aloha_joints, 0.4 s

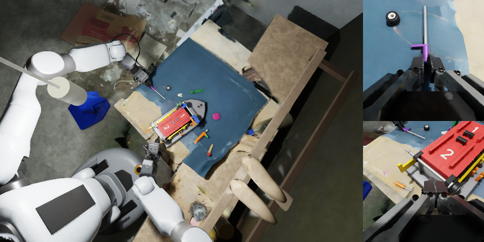R joints 19 68 -111 112 88 19 45, 393 69 66, 56 54 -63, 70 -71 0, 0. L joints -7 -43 91 -42 -60 -29 54, 527 355 -13, 15 -63 -76, -98 -20 -4, 10. Camera 463 -40 1087, 8 11 -99, 81 -59 0
[-0.129, -0.748, 1.584, -0.732, -1.046, -0.515, 0.950, 0.11, 0.338, 1.194, -1.931, 1.952, 1.544, 0.336, 0.789, 0.00]

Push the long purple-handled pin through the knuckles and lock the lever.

[-0.159, -0.714, 1.590, -0.795, -1.014, -0.507, 0.912, 0.00, 0.338, 1.194, -1.931, 1.952, 1.544, 0.336, 0.789, 0.00]
